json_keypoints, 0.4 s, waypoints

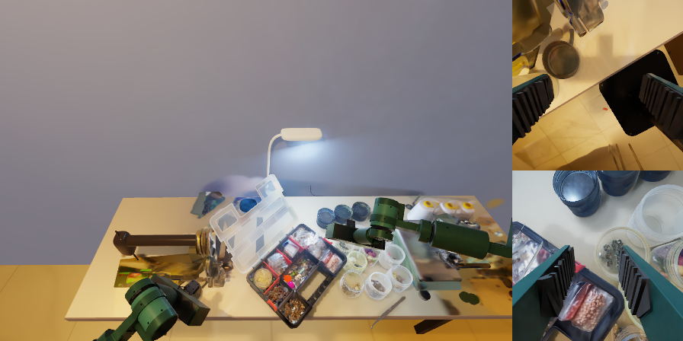R 506 -293 118, 48 -1 -88, -20 -97 -10, 38. L 287 189 117, 22 -13 -97, -50 -86 0, 80. Base. Camera 58 -1 899, 71 1 -71, 1 -100 -1
{"right": {"points": [448.4, -292.6, 222.9, 512.0, -265.1, 120.7, 500.4, -321.8, 114.8]}, "left": {"points": [261.0, 204.1, 233.1, 261.7, 145.5, 117.0, 312.2, 231.8, 116.8]}, "base": [0.0, 0.0, 0.000]}

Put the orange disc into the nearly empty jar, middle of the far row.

{"right": {"points": [446.6, -181.4, 227.1, 516.1, -163.0, 126.7, 492.1, -215.2, 117.4]}, "left": {"points": [260.9, 203.9, 233.1, 262.3, 145.3, 117.1, 312.3, 231.9, 117.0]}, "base": [-0.4, -0.4, 0.000]}
